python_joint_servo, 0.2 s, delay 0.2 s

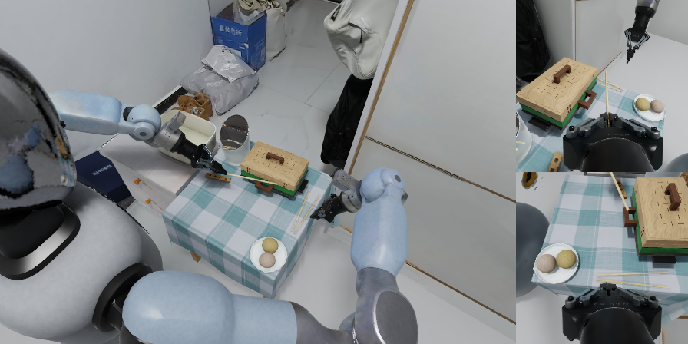R joints -2 37 -31 71 13 -4 -79, 511 -259 113, -4 50 -87, 100 8 0, 1. L joints -26 -30 79 -105 -75 17 18, 474 48 180, 26 -73 -63, -90 -42 12, 3. Camera -26 -387 1001, 53 33 -78, 52 -86 0
right.servo_j([-0.042, 0.648, -0.548, 1.231, 0.220, -0.075, -1.381])
right.gripper.move(0.001)
left.servo_j([-0.451, -0.529, 1.378, -1.840, -1.307, 0.299, 0.317])
left.gripper.move(0.003)

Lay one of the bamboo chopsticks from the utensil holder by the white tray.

left.servo_j([-0.287, -0.650, 1.373, -1.650, -1.132, 0.073, 0.457])
left.gripper.move(0.000)
